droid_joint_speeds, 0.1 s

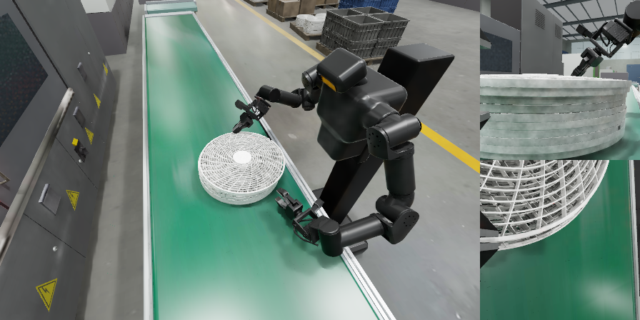R joints 24 -26 -28 -134 -55 69 -21, 374 -395 142, 69 -9 -71, -12 -99 1, 6. L joints 10 30 -2 -92 -88 -66 29, 311 107 126, 31 -95 0, 0 0 -100, 61. Camera 655 615 973, -20 -66 -72, -95 30 0

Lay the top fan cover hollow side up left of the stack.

[-0.01, 0.07, 0.05, -0.08, -0.02, 0.04, -0.09, 1.00, -0.02, -0.05, -0.02, 0.00, 0.00, 0.01, -0.06, 0.43]
